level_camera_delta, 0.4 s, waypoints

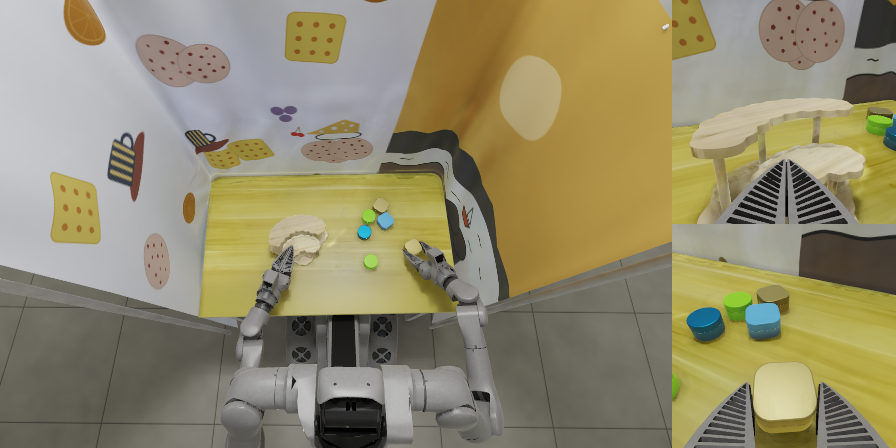R 309 1347 392, -33 65 69, 90 0 43, 68. L -170 1320 381, 33 26 91, 94 0 -34, 0. Camera 1398, 0 94 34, 100 0 0

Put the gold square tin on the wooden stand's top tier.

R468457505500493500489 L499502499500500500500
